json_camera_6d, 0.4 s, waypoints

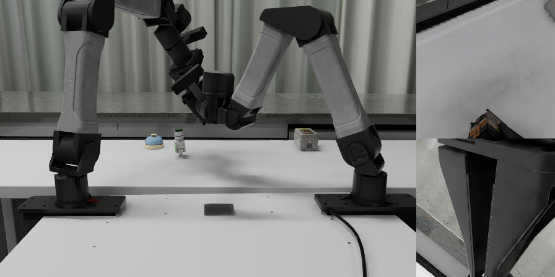R -2 -80 1119, -24 -27 93, 78 -63 2, 26. L -37 -123 1097, 49 69 53, 81 -13 -58, 6. Camera 307, -1 -97 -23
{"right": {"position": [-0.002, -0.080, 1.119], "rotation": [-0.579, -0.734, -0.356, 0.780, -0.625, 0.020], "gripper": 0.026}, "left": {"position": [-0.037, -0.123, 1.097], "rotation": [0.329, -0.710, 0.623, 0.806, -0.132, -0.577], "gripper": 0.006}}

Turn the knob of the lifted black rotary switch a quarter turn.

{"right": {"position": [-0.005, -0.080, 1.118], "rotation": [-0.574, -0.733, -0.365, 0.780, -0.625, 0.029], "gripper": 0.000}, "left": {"position": [-0.040, -0.126, 1.094], "rotation": [0.364, -0.713, 0.600, 0.792, -0.103, -0.602], "gripper": 0.041}}
